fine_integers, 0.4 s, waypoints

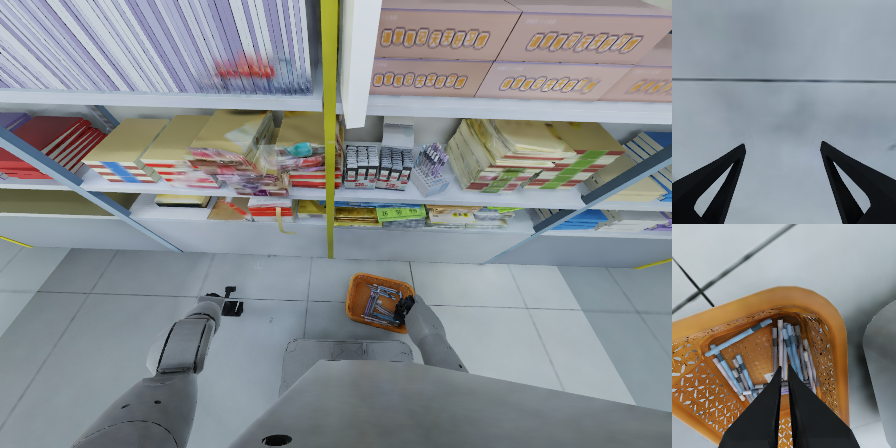R 297 -256 95, -5 0 -100, -86 50 5, 8. L 308 576 49, 0 0 -100, 0 -100 0, 89. Base. Camera 160 61 1153, 53 0 -85, 2 -100 1
29733,-25556,9453,15495,-26831,-457,766,30804,57596,4918,-31408,-22,6,8903,0,0,0

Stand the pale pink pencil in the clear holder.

30107,-25499,7807,15434,-26584,-645,804,30830,57591,4937,-31409,-23,-11,8903,-4,-3,-1
